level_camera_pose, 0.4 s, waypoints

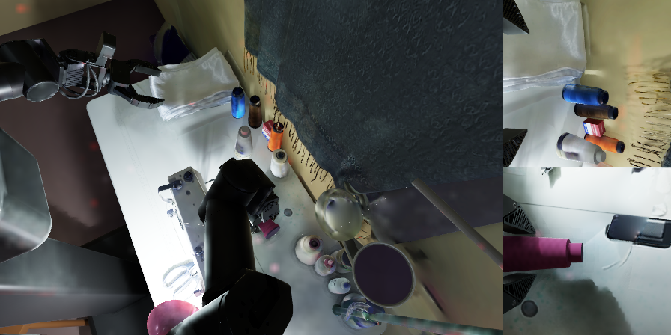R 36 828 193, 13 99 -4, 80 -8 60, 48. L -259 710 574, 80 57 18, 20 3 -98, 103. Camera 862, 0 92 40, 100 0 0
R509707298513599496580492560048 L435678393580557518520503402103

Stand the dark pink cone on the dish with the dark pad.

R510700299514599496579491560002
